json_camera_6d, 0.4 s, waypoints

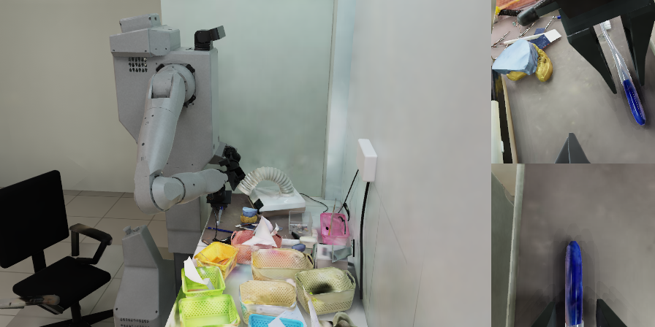R -107 194 1988, 4 61 79, 100 3 -8, 25. L -57 111 2045, 3 71 -71, -91 31 27, 0. Camera 883, 0 -94 -34
{"right": {"position": [-0.107, 0.194, 1.988], "rotation": [0.070, -0.789, 0.611, 0.997, 0.029, -0.078], "gripper": 0.025}, "left": {"position": [-0.057, 0.111, 2.045], "rotation": [-0.409, -0.636, -0.655, -0.912, 0.311, 0.268], "gripper": 0.000}}

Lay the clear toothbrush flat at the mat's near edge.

{"right": {"position": [-0.084, 0.131, 1.941], "rotation": [0.072, -0.788, 0.611, 0.997, 0.031, -0.078], "gripper": 0.026}, "left": {"position": [-0.057, 0.112, 2.045], "rotation": [-0.410, -0.635, -0.655, -0.911, 0.310, 0.270], "gripper": 0.000}}
